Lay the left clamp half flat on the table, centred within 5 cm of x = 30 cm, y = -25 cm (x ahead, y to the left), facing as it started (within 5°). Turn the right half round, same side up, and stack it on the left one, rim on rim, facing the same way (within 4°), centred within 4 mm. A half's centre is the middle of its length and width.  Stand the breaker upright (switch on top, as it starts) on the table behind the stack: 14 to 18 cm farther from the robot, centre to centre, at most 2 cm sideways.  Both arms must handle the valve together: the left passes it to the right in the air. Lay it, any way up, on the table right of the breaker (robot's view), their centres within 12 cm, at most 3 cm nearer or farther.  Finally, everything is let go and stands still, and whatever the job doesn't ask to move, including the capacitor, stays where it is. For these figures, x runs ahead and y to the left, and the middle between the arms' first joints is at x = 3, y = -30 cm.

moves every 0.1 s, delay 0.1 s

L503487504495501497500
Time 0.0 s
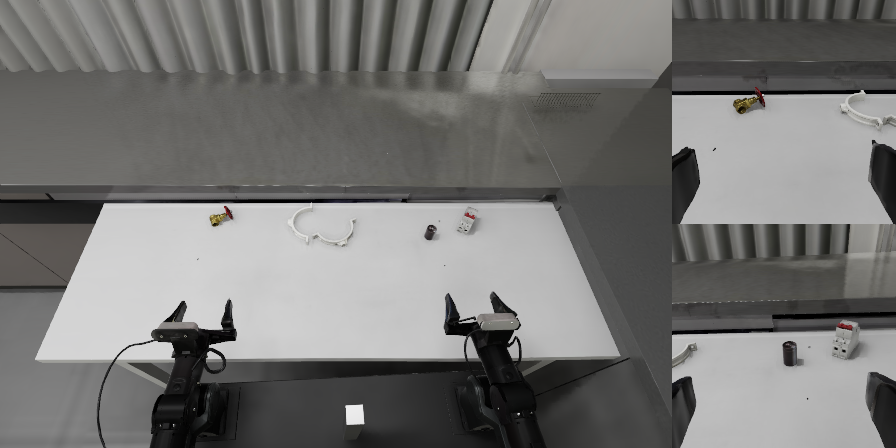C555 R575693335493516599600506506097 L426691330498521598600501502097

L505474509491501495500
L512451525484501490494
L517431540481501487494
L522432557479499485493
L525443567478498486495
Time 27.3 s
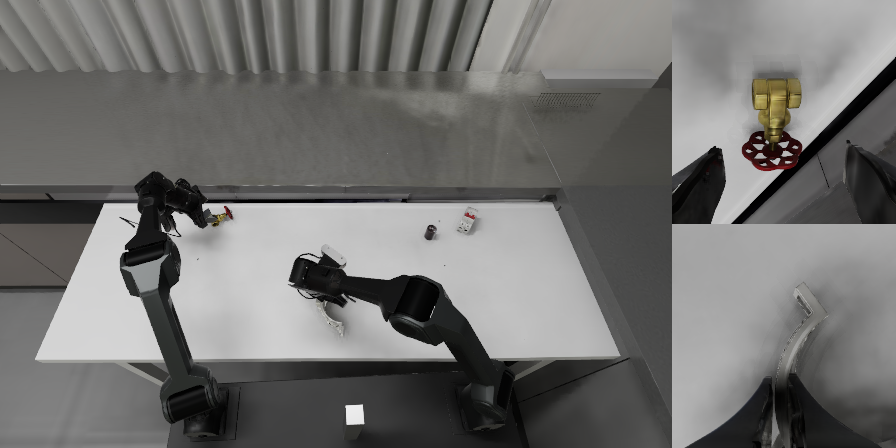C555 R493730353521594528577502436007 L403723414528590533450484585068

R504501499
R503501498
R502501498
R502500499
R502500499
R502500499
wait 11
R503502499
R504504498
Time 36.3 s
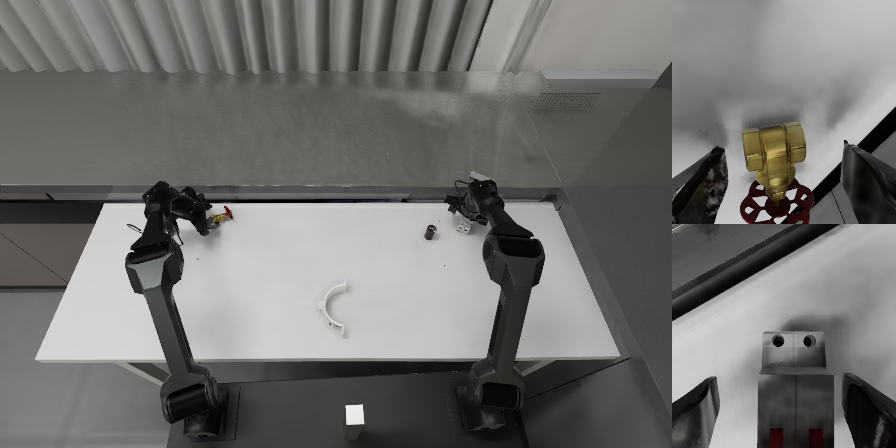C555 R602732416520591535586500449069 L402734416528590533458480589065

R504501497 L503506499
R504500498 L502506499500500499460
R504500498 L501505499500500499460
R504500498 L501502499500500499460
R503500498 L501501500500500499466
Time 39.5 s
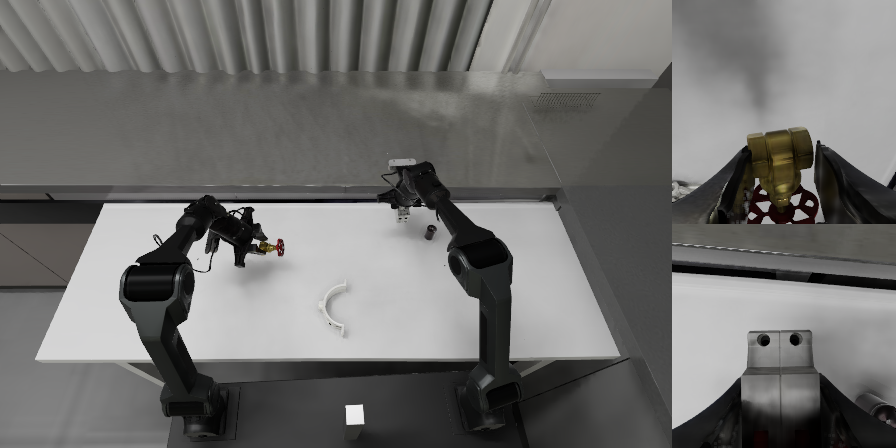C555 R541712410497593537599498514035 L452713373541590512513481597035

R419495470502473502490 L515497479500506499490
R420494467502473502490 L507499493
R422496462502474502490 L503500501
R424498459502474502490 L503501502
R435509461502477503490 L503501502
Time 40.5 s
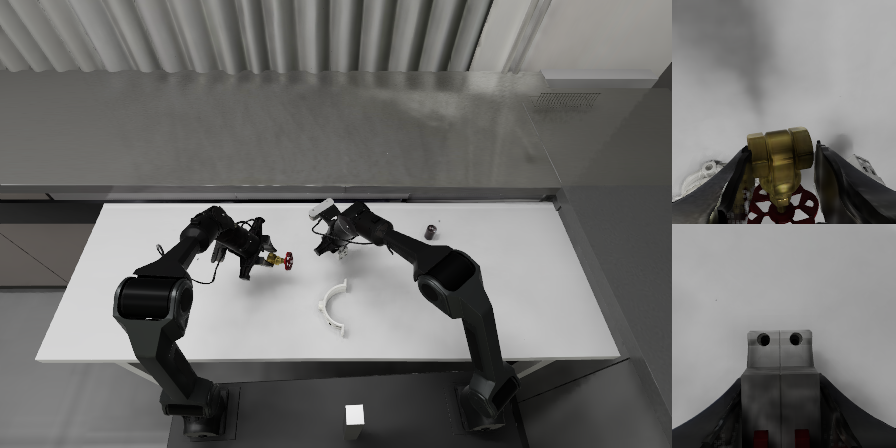C555 R498724386477592531577497564035 L455712368542590511518480596035

R496530501
R497518501
R497507502
R497501502
R498501501
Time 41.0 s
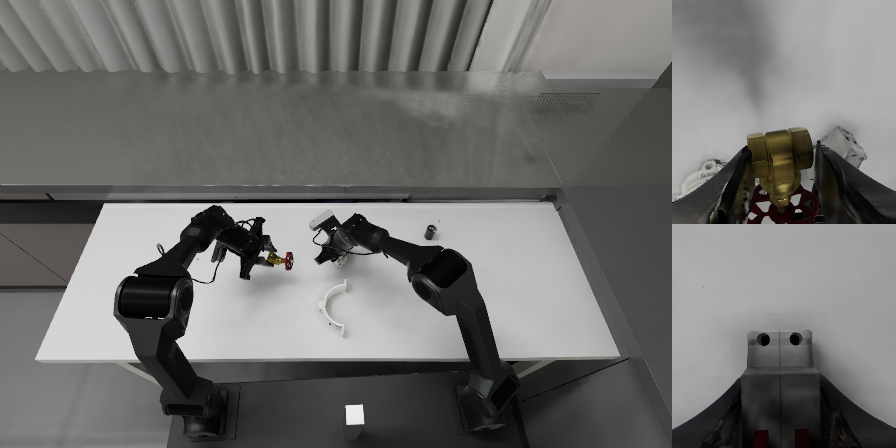C555 R498732386477592531577498564035 L455712368542590510518481596035

R498501501
R498501501
R498501501
hold
hold
hold
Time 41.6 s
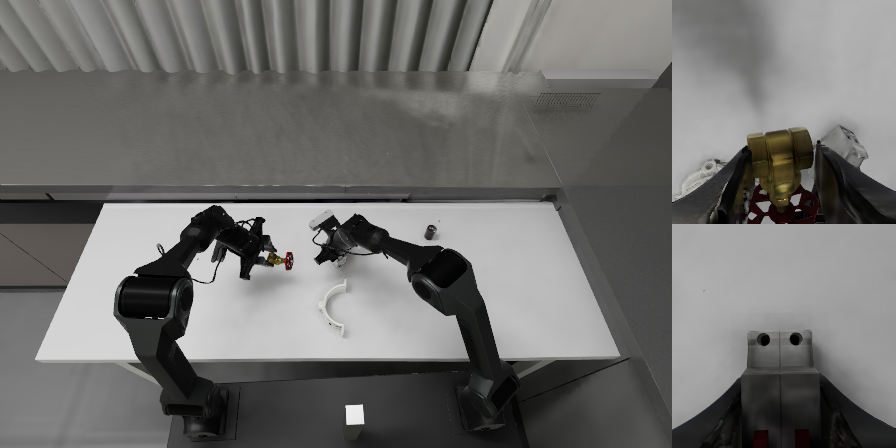C555 R497732386476592532577498564035 L455712368542590510518481596035

hold
hold
hold
R500500500500500500523
R500500500500499500523
R500486500500499500519
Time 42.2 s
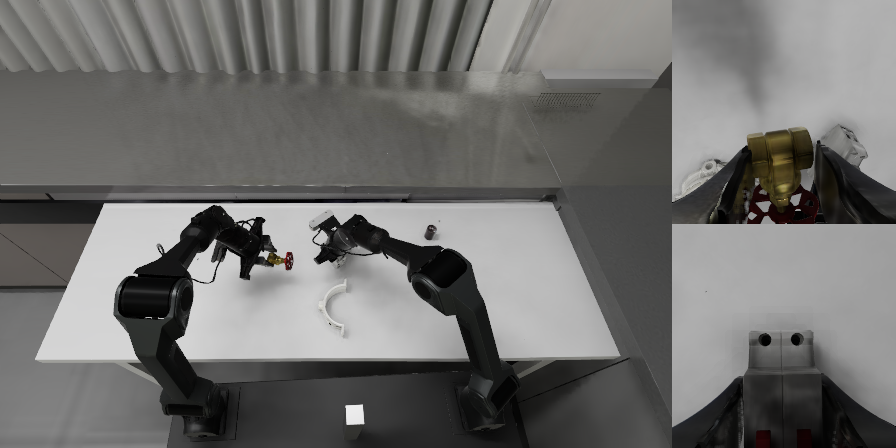C555 R497732386475591532577499564054 L455712368542590510518481596035

R500472499
R497446498500497499500
R493427496501494498500
R479429481503482496510
R464439464506471495510
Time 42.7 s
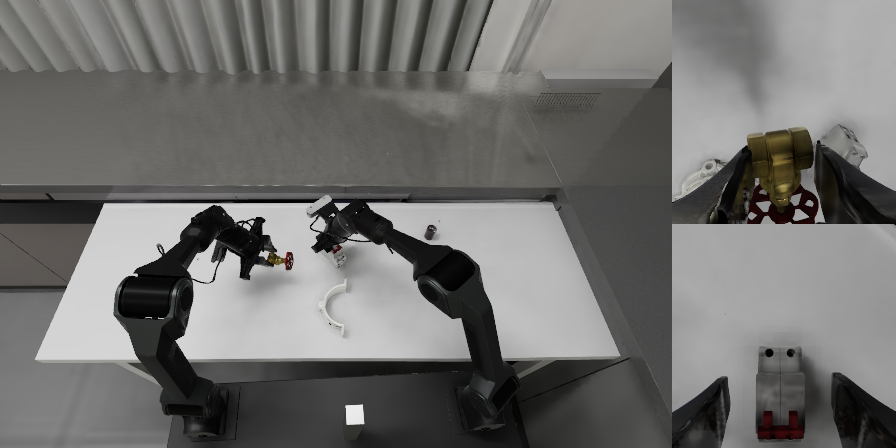C555 R495711387473590533573497568061 L455712368542590510518481596035

R449467447509458493516
R440487438511451493512
R450499447510458494510
R462505458508467496505
R480504477505482498500
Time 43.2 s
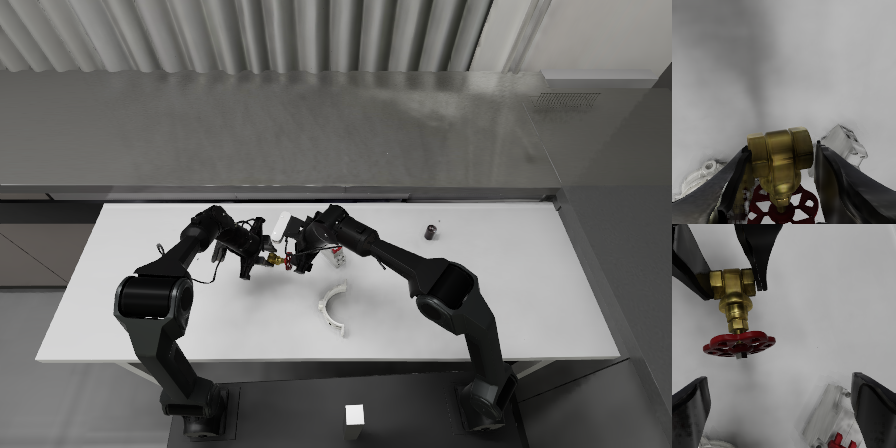C555 R475702367462588526524482595081 L455712368542590510518481597035

R492503489502492499500
R497501495
R498501496
R498501496
R498501496
R499501496
R499501497
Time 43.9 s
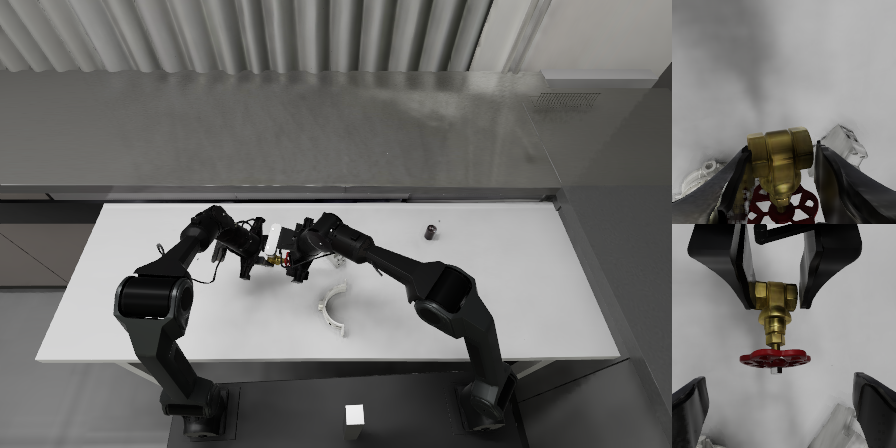C555 R473703365460588526517480596081 L455712368542590510518481597035

R500501498
hold
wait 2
R495510502500499502500
R491521504501499504500
R486529508501499504500
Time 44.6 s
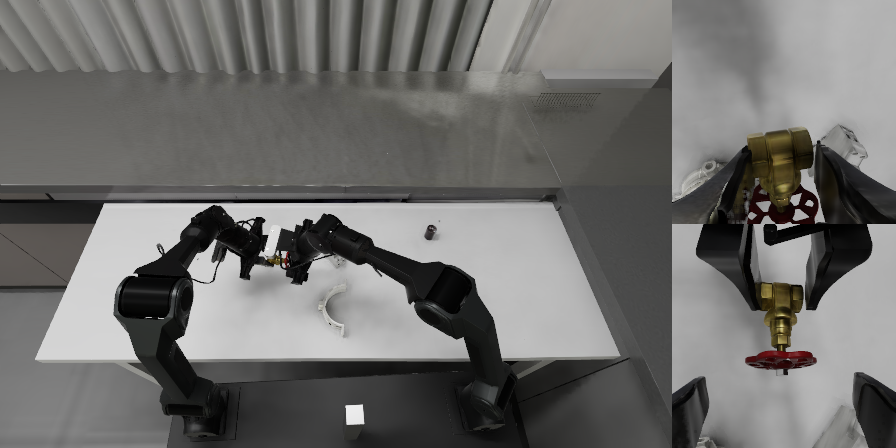C555 R472704364458587525517480597081 L455712368542590510518481597035

R485536511
R489529510
R492519508
R495506507
R496499506
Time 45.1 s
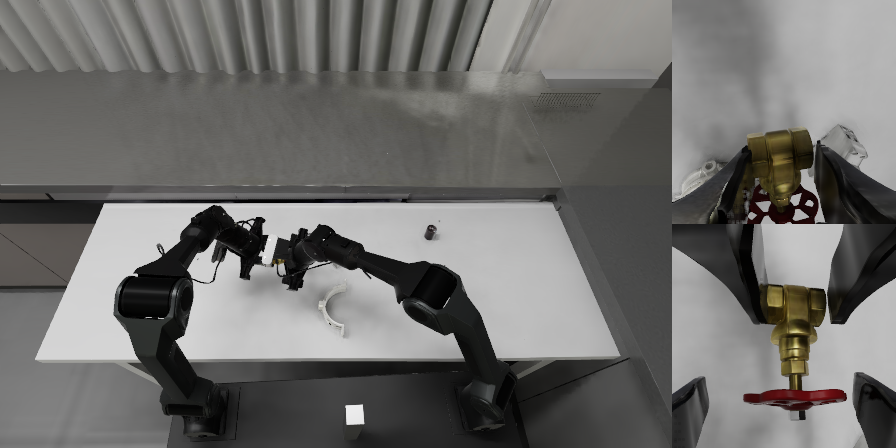C555 R468715366458587524517481597081 L455712368542590510518481597035

R497498505
R498498505
R498498505
R499499504
R500500503501500501460
R500500502500500500460
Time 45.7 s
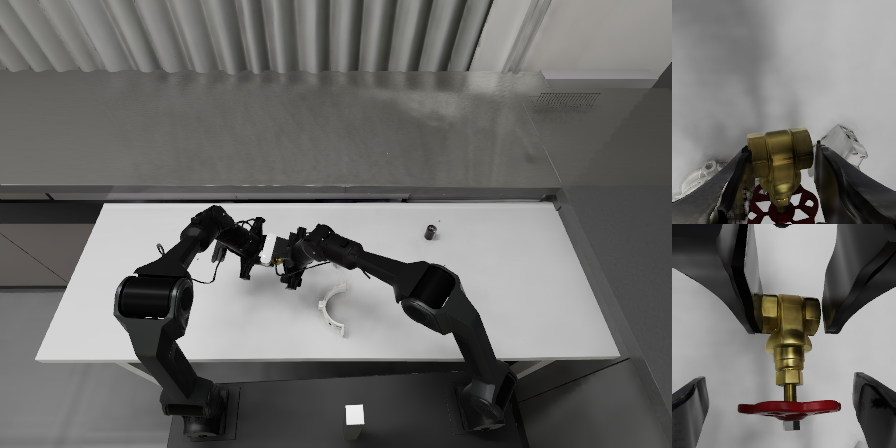C555 R467715366456586525517480597067 L455712368542590510518481597035

R501501502500500500460
R501502499499500500460
R501502499499500500460
R501501499500500500460
hold
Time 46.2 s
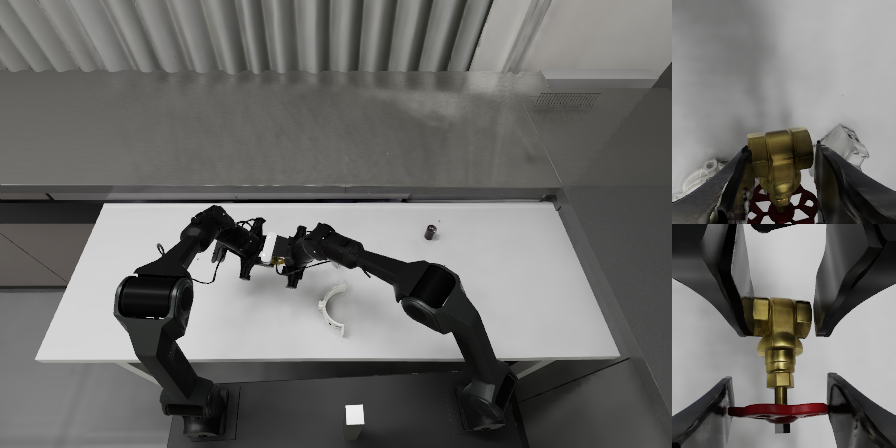C555 R467714367456586525517480597051 L455712368543590509518481597035

hold
hold
hold
hold
hold
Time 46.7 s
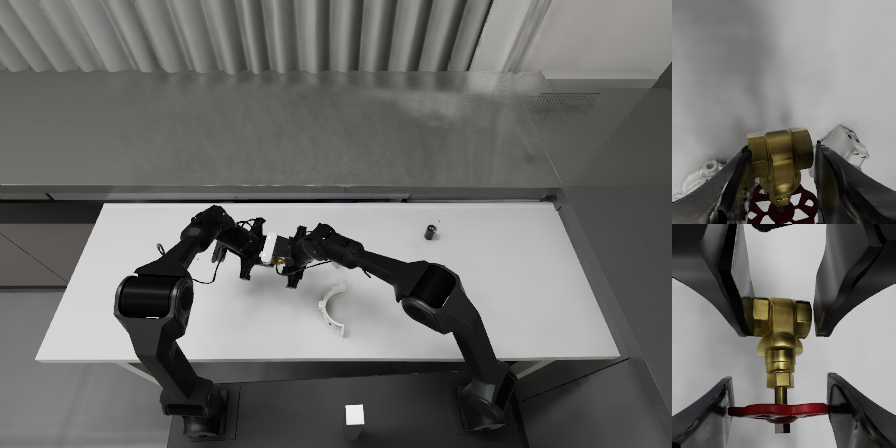C555 R467715367456586526517480597051 L455712368542590510518481597035

L499499501501500500529
L499499501501500500529
L499499501500500500525
R498496501 L498500500500500500506
R497494502 L487494504
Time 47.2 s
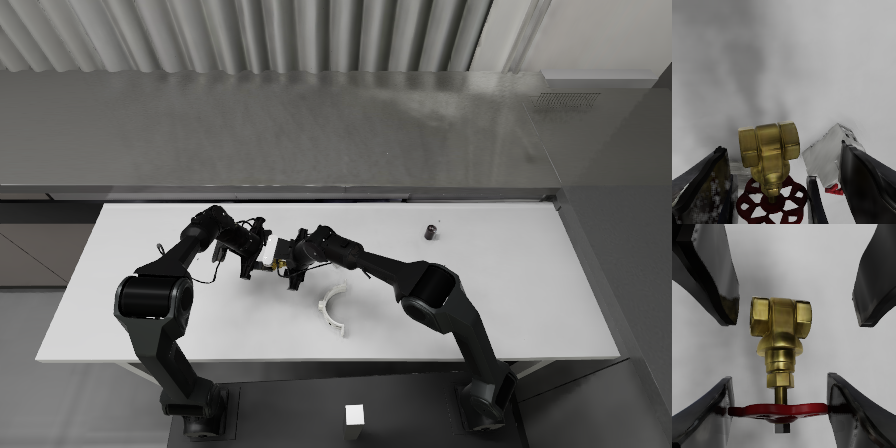C555 R469717366457587524516481597051 L455712368543590510517481597063

R497494502 L476489506
R504483506500503501490 L453481504502499501500
R511472510499505501490 L435478498503499503500
R536469521497514502490 L438482491504499504500
R559469532495522503490 L450488486503499504500
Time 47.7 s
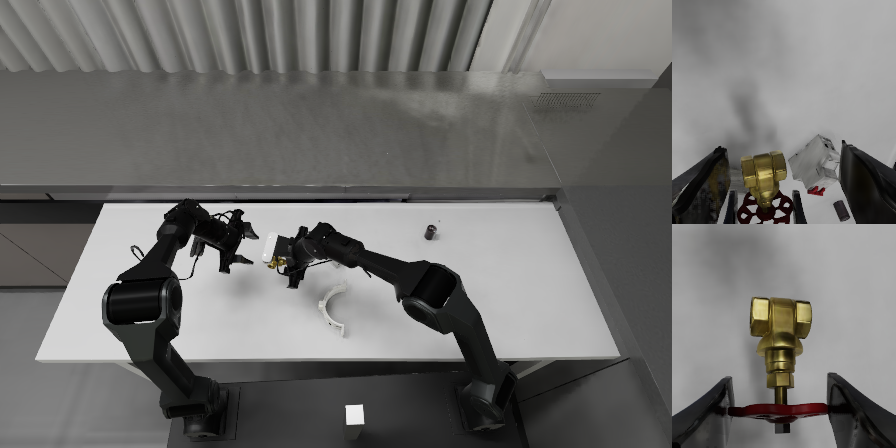C555 R471711368458587525520482596051 L437705370542589517513476596063

R578480536494529504490 L472496487501500503500
R586491533492531504490 L488502488
R586502523491531504490 L496505491497502501500
R583507517492531505490 L498506492497502500500
R574519511493529505490 L499506493497502500500
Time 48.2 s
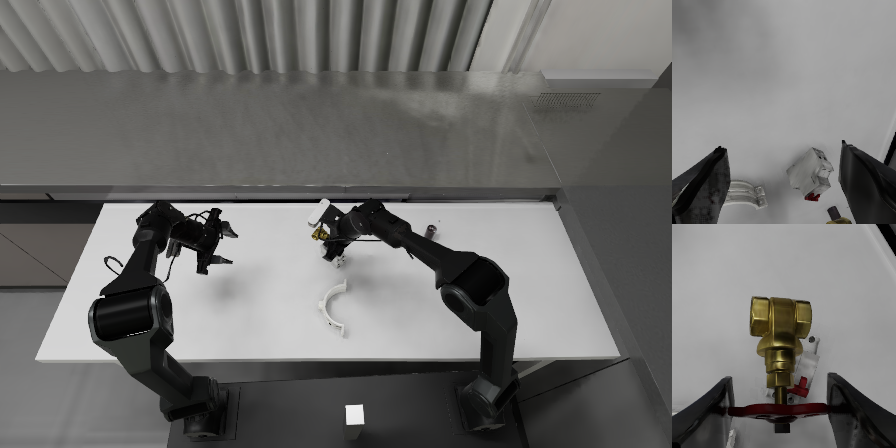C555 R504706380467589532558492581051 L431702368540590520514472595063

R567530507494527505490 L499506493497501500500
R544541503496519504490 L499505494
R526548501498511503490 L499504496
R510551501499505502490 L499502498
R504554501
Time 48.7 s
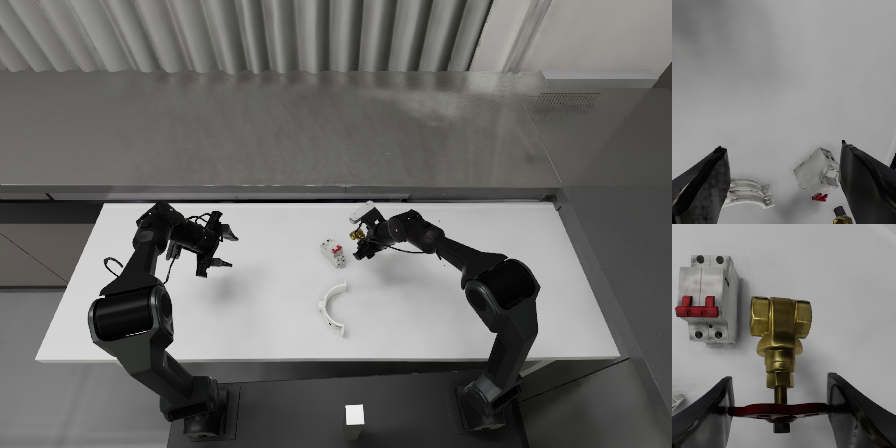C555 R521718381470588537576499565051 L431703367540590518514474596063

R503555501
R504553500
R504540500
R504528500
R504517500
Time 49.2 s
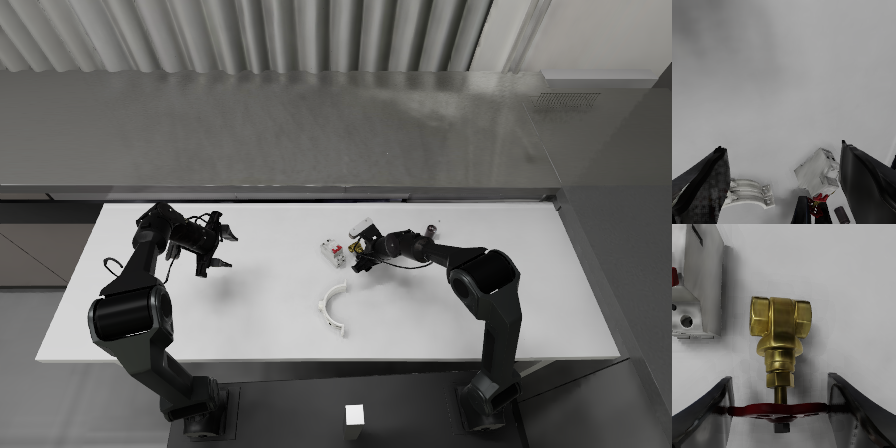C555 R521734381469588536576500565051 L431703367540590518514475596063

R505512499
R505511498
R505512498
R506512498
R505511498
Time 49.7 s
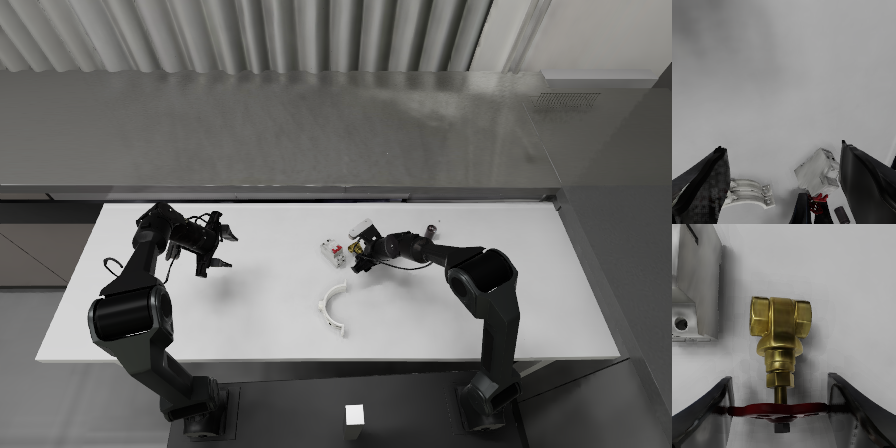C555 R521735382469588537576499565051 L431703367540590518514475596063

R505509498
R503506498
R501503499
hold
hold
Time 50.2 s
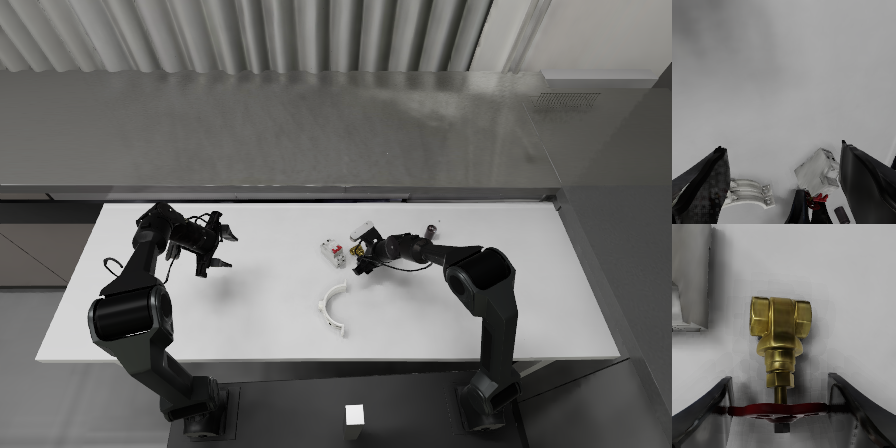C555 R522737381470589536577500564051 L431703367540590518514475596063

hold
hold
R500499500500500500523
R500499500500500500523
R502493498500500500519
R503486495
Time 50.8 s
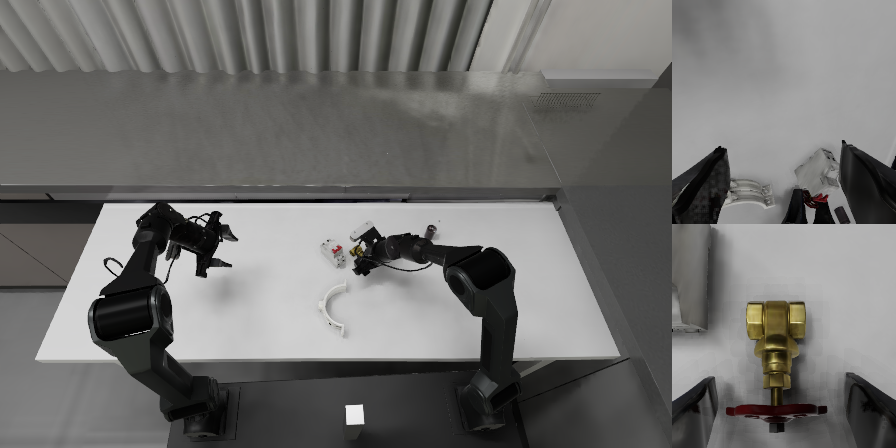C555 R522736382470588536577499564073 L431703367540590518514475596063

R506474490
R510466484
R513459481
R514454480497500498500
R513462482497500498500
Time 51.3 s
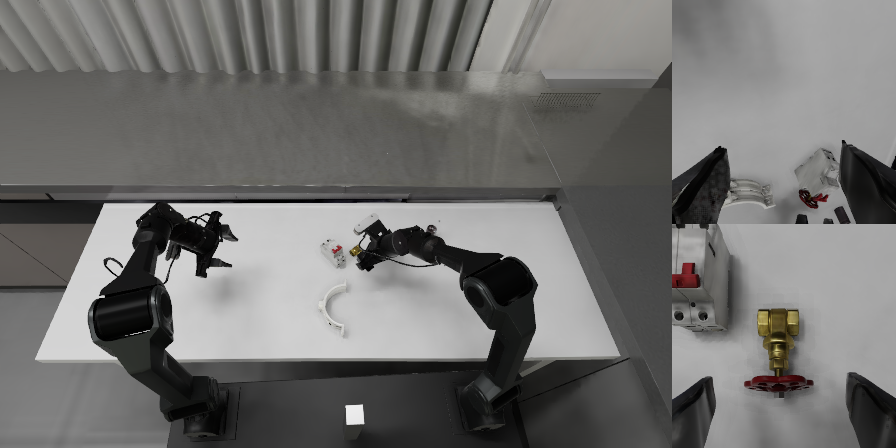C555 R525720378469587538577499564073 L431703367540590518514475596063

R512470485497500498500
R508485491
R505495495
R503501498
R502502499
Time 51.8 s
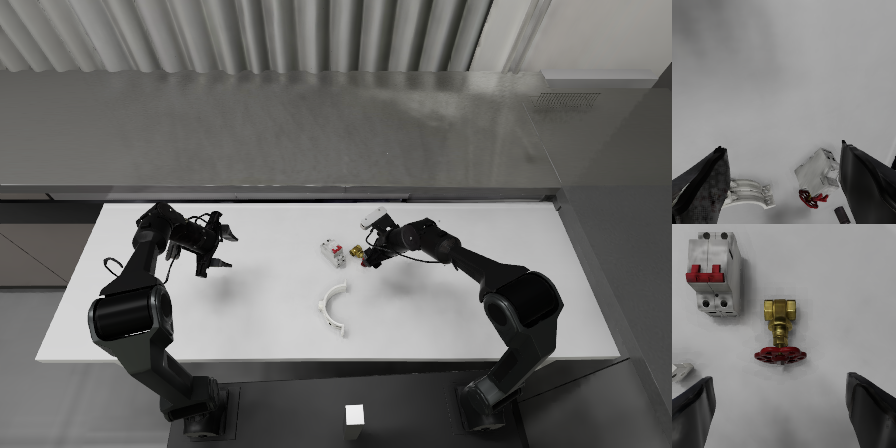C555 R527712375470588537577499564073 L431703367540590518514475596063

R502502499
R502502499
R501502499
R501502499
R500502500
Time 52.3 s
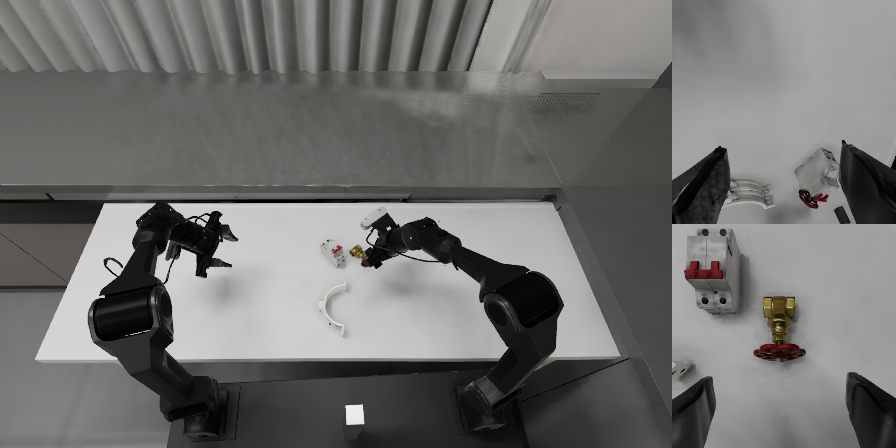C555 R528712375470588536577499564073 L431703367540590518514475596063

R500502500
R500502500
R500502499
R500502500
hold
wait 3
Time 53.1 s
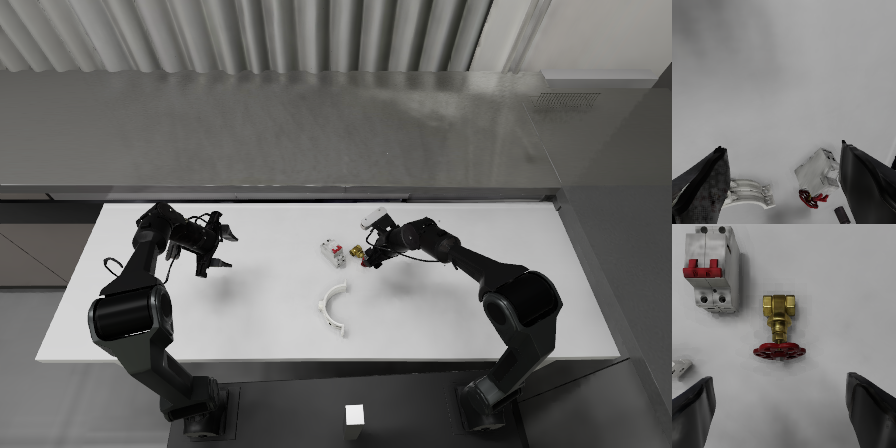C555 R528712375471589536577500564073 L431703367540590518514475596063

hold
hold
hold
hold
hold
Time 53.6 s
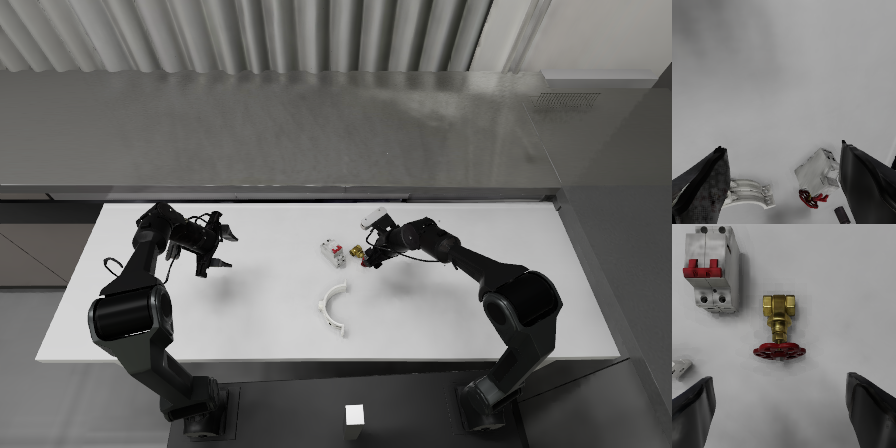C555 R528712375471589536577500564073 L431703367540590518514475596063

hold
hold
hold
hold
hold
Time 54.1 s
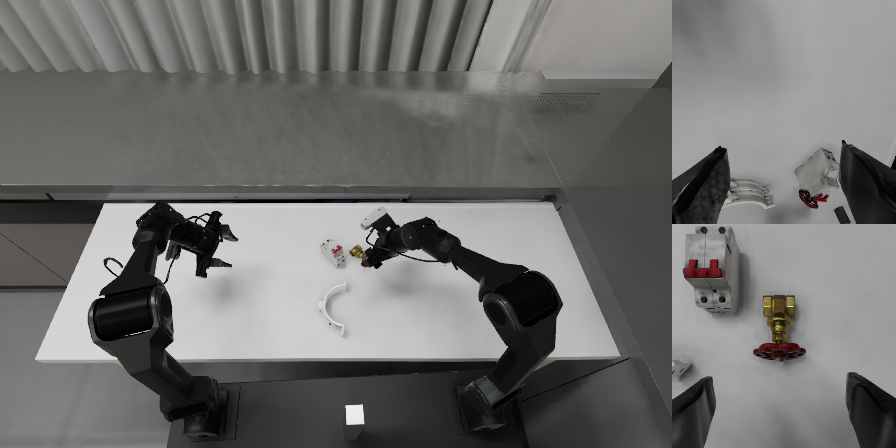C555 R528712375470589536577499564073 L431703367540590518514475596063

done
